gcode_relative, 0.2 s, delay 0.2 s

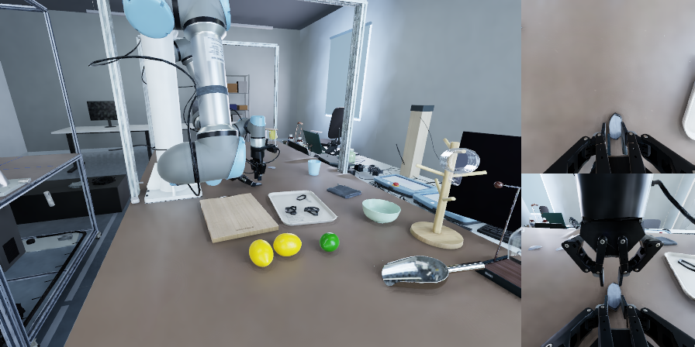R 385 -68 17, 81 15 -57, 18 -98 0, 29. L 420 -55 42, 0 0 -100, 19 -98 0, 34. Camera 49 -1247 464, 29 91 -31, 95 -31 0

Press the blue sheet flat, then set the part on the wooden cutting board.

T1 G91 G1 X0.0 Y0.0 Z0.0 A0.0 B0.0 C0.0 S0.0
T2 G91 G1 X-0.5 Y0.2 Z-0.4 A-0.1 B-0.1 C0.2 S33.8
